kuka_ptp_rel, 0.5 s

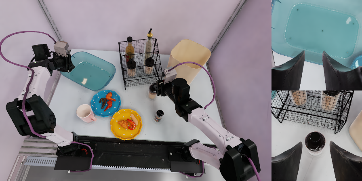R joints 26 66 40 5 0 -1, 335 -139 197, 85 42 -33, 44 -90 1, 48. L joints 19 93 78 -28 25 21, 431 386 206, 78 -20 -59, -24 -97 1, 31. Camera -114 -8 864, 51 0 -86, 4 -100 2

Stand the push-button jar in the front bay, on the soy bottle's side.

R: PTP_REL {A1 -0.91, A2 0.78, A3 1.57, A4 -2.56, A5 -1.45, A6 -0.68}
R: GRIP(49.5)
L: GRIP(29.4)
